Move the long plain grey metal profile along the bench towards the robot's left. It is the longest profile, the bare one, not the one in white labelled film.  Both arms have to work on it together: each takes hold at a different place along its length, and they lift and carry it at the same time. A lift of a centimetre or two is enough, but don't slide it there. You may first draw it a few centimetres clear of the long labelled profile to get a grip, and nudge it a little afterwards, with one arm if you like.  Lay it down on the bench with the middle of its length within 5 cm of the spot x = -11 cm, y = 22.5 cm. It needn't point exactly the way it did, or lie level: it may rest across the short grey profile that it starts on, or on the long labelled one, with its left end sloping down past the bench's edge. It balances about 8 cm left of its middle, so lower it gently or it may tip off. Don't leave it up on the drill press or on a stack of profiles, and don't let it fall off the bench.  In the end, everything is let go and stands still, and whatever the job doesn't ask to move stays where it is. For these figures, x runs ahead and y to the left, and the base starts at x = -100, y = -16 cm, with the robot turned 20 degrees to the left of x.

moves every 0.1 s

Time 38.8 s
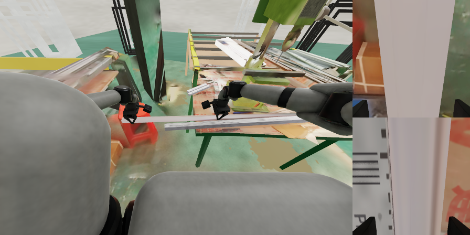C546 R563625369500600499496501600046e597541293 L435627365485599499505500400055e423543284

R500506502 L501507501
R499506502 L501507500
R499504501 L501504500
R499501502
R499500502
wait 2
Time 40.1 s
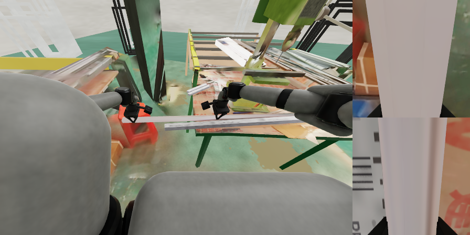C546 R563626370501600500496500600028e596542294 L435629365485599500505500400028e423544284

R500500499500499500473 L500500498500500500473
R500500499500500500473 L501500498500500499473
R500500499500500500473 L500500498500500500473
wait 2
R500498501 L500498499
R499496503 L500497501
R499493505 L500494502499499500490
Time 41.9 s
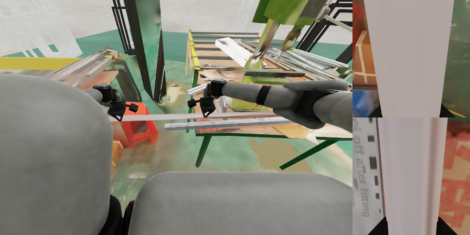C546 R542623371502600499495501600028e586544300 L414626365486599499504500400028e420541280

R470495502 L472506498
R473498502501499499490 L475511498
R474501502502500498490 L475516499501499498490
R477506501501499497490 L479525498500499497490
R484509501501499497490 L487528498500499497490
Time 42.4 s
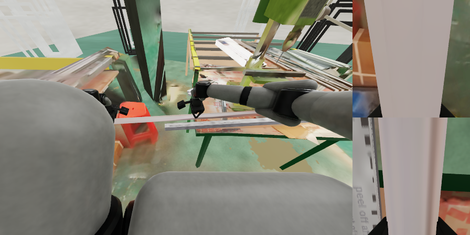C546 R530625370505600500495501600028e576546304 L402633364490600499505500400028e420545281

R494507502 L495520499
R498505502501500498490 L500516500500500499490
R499504503 L499514502500500499490
R497504503501499498490 L499514503
R499503502 L499512501501499499490
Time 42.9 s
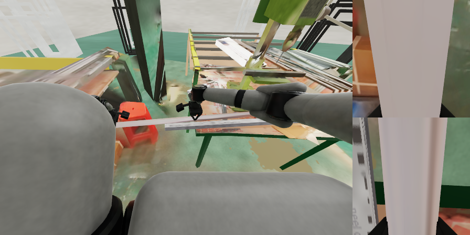C546 R529629370509600499495501600028e573548305 L402641364493600499505499400028e423551284

R498502502 L499510500
R499502502 L498507502
R498502502501500499490 L498507502
R498503501 L499508502500500499490
R498502501 L499505501
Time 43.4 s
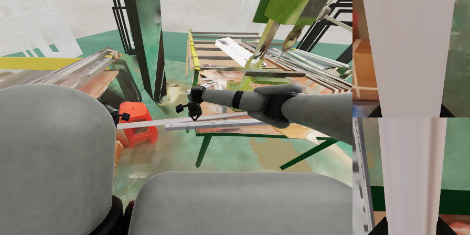C546 R529631371510600500495501600028e572549305 L402644364494600499505500400028e424554285

R499502501 L500505500
R500504501 L500505500
R500503502 L500505500
R500501502 L500503500
hold
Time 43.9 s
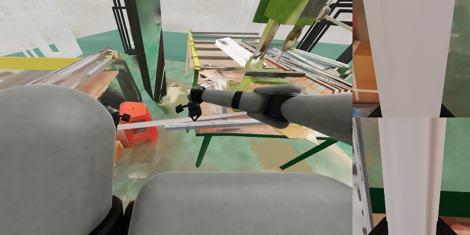C546 R529631371510600500495501600028e572549305 L402646364495600499505499400028e425555285

R500500502
R500500502
R500500502
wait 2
R500500501501500499514 L499500499500499500520
R500500501500500499514 L500501499500500500520
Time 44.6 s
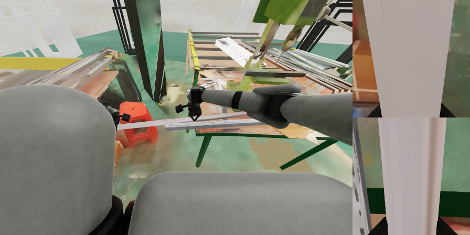C546 R529631371510599501494500600033e572549305 L402646364495600499505499400036e425555285

R500500501500500500512 L500501499500500500518
R501500498
R501501498
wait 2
R500498499 L500498501
R500496499 L500496501
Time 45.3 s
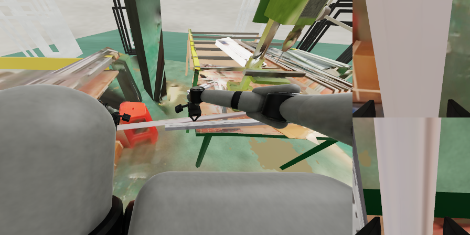C546 R528631372510599502494499600040e572549305 L402646364495600499505500400046e424554285

R500488499 L500487500
R500481499 L500480499
R501468501 L497467501
R502461501 L495458500
R503456501 L495454500
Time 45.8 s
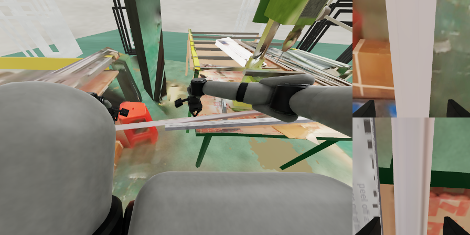C546 R528618371510600501493500600040e574542305 L403633364495600500505500400046e421547282

R503456501 L496454499
R502463501 L497462499
R502470501 L497469499
R501484500 L498484497
R501494500e498491499 L500495497
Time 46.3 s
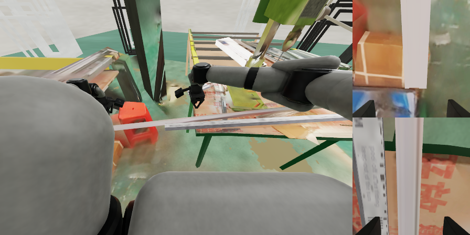C546 R528604371510599501493500600040e575533304 L402618365494600501505502400046e418539279

Re498494500 L501500497
R502500501 L501501497
R501499502 L501501498
R501499502 L500500498
hold
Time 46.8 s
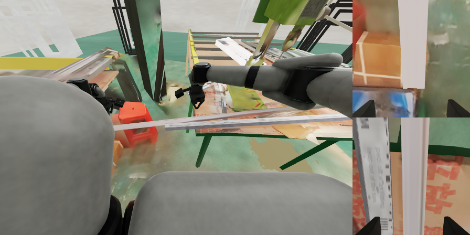C546 R528604370510600500494501600040e575532304 L402618365495600500505501400046e418539278

hold
hold
hold
hold
hold
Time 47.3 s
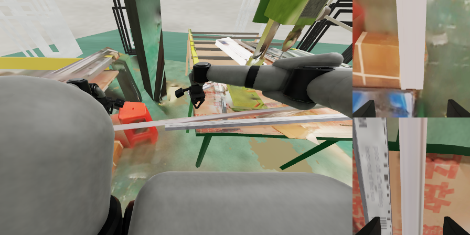C546 R528604371510600500494500600040e575532304 L402619364495600500505500400046e418539278

hold
hold
hold
hold
hold
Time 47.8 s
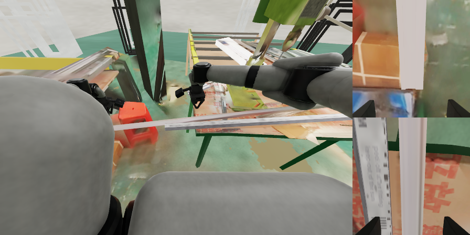C546 R528604371510599500494500600040e575532304 L402619364495600500505500400046e418539278

hold
hold
hold
hold
hold
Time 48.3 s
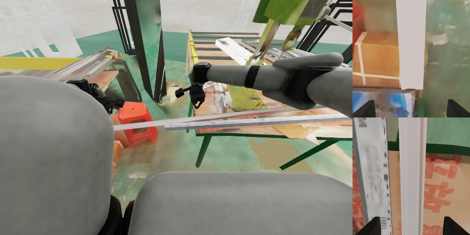C546 R528604371510599500494500600040e575532304 L402619364495600500505500400046e418539278

done
